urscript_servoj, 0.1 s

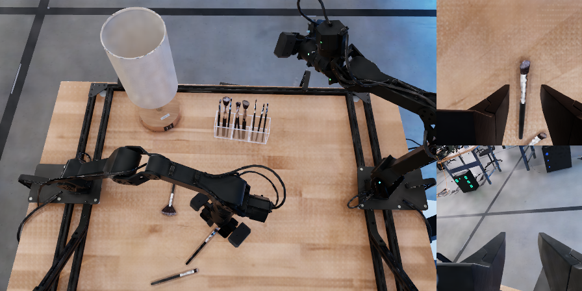R joints -45 85 68 -4 15 30, 359 -158 301, 83 46 -32, 33 -86 -38, 25. L joints -11 137 117 -76 14 -60, -131 40 41, -21 16 -96, -66 -75 1, 25. Camera -326 35 1025, 42 0 -91, 2 -100 1
servoj([-0.7828, 1.4776, 1.1905, -0.0619, 0.2660, 0.5168]) # right
rq_move(175) # right
servoj([-0.1922, 2.3967, 2.0397, -1.3242, 0.2394, -1.0424]) # left
rq_move(176) # left

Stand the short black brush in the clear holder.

rq_move(174) # right
servoj([-0.2041, 2.4011, 2.0432, -1.3712, 0.3067, -1.0521]) # left
rq_move(174) # left
